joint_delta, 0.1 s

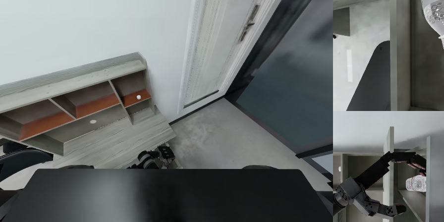R joints 85 -82 -144 -76 -14 45 -146, 206 -162 330, 85 -39 -36, 18 85 -49, 105, tips -33 87 166, 37 199 218, 34 227 195, 34 245 163. L joints 64 103 145 52 154 39 15, 284 42 295, -68 -42 -60, -62 -10 78, 99, tips -28 -95 161, 18 -199 200, 13 -224 175, 10 -241 144. Torso joints 21. Base. Camera 113 0 1264, 61 1 -79, 0 -100 -1

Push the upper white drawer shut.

R500500499502497497501499t500500500i500500500m501500500r500500500 L500500499504502503499499i501500500m500500500r501500500 B500500500
